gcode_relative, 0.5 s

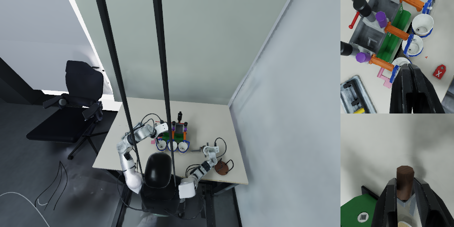R 339 -292 60, 55 7 -83, -81 -17 -56, 18. L 289 22 294, 37 -44 -82, -88 -44 -16, 0. Camera -124 -46 1026, 63 4 -77, 9 -100 2

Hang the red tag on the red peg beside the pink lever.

T1 G91 G1 X39.4 Y6.9 Z-29.2 A0.0 B-0.4 C-0.1 S0.0
T2 G91 G1 X-26.9 Y-22.4 Z-1.8 A12.1 B11.9 C4.1 S0.0
